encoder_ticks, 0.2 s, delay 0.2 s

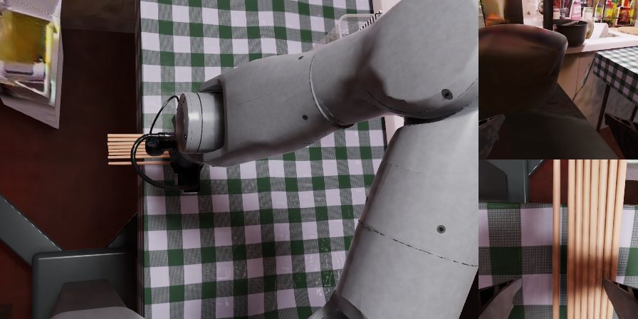R joints 19 -73 -73 -113 81 22 1, 280 -157 28, 0 0 -100, 100 -1 0, 63. L joints 160 -58 -134 -107 -48 -12 -45, 244 398 178, 88 -37 -30, -38 -92 3, 83. Camera 150 14 857, 14 -32 -94, -6 -95 31
2264,1212,1221,764,2972,2296,2057,63,3864,1393,526,826,1502,1906,1539,83

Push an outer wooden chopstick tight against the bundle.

2271,1209,1224,776,2971,2296,2076,70,3864,1393,526,826,1502,1906,1539,83
